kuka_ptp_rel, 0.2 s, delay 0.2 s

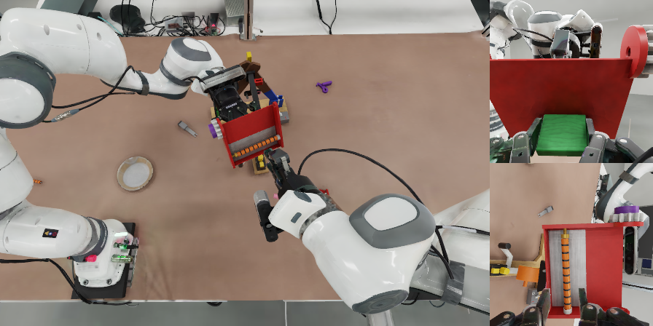R joints 37 -37 46 -147 -44 144 3, 160 -38 393, 79 33 -52, 47 23 86, 32. L joints -8 33 -35 -103 -60 81 130, 236 17 350, -90 -44 2, -44 90 2, 50. Camera -53 19 934, 35 1 -94, 0 -100 -1

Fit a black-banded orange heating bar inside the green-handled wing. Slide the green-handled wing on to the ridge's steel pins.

R: PTP_REL {A1 2.12, A2 -1.25, A3 -3.12, A4 -1.76, A5 2.00, A6 0.66, A7 -2.91}
R: GRIP(32.5)
L: PTP_REL {A1 1.67, A2 -3.78, A3 0.29, A4 -3.93, A5 -0.97, A6 0.55, A7 0.37}
L: GRIP(10.9)
